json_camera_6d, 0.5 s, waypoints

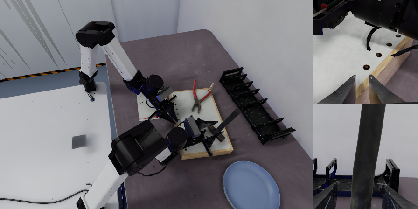R 242 91 666, 94 -34 8, 33 79 -52, 40. L 77 71 735, 65 75 -7, -71 58 -41, 12. Camera 719, 0 -57 -82
{"right": {"position": [0.242, 0.091, 0.666], "rotation": [-0.116, -0.514, -0.850, 0.325, 0.789, -0.521], "gripper": 0.040}, "left": {"position": [0.077, 0.071, 0.735], "rotation": [0.265, -0.315, -0.911, -0.707, 0.579, -0.406], "gripper": 0.012}}

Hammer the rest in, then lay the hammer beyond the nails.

{"right": {"position": [0.255, 0.091, 0.671], "rotation": [0.071, -0.498, -0.864, 0.331, 0.829, -0.450], "gripper": 0.040}, "left": {"position": [0.050, 0.037, 0.753], "rotation": [0.479, -0.042, -0.877, -0.704, 0.578, -0.413], "gripper": 0.012}}
